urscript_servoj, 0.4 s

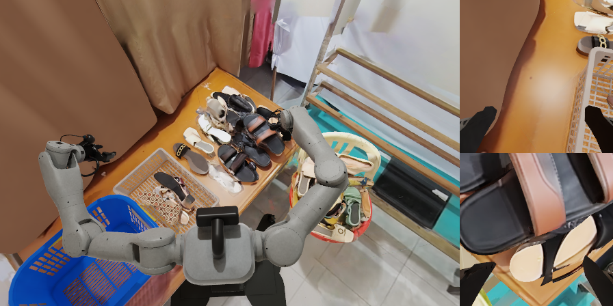R joints 18 -45 -34 -68 20 7 55, 596 -313 201, 35 3 -93, 92 15 35, 81. L joints 59 -17 -86 -70 -7 46 -83, 467 511 300, 51 -28 -81, -48 -88 -1, 82. Camera -119 -45 1349, 46 0 -89, -4 -100 -2
servoj([0.3085, -0.7857, -0.5963, -1.1789, 0.3419, 0.1211, 0.9550]) # right
rq_move(3) # right
servoj([1.0312, -0.2959, -1.5011, -1.2290, -0.1159, 0.7966, -1.4437]) # left
rq_move(0) # left

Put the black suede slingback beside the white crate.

servoj([0.2823, -0.7798, -0.6342, -1.1289, 0.2668, 0.0170, 0.9106]) # right
rq_move(0) # right
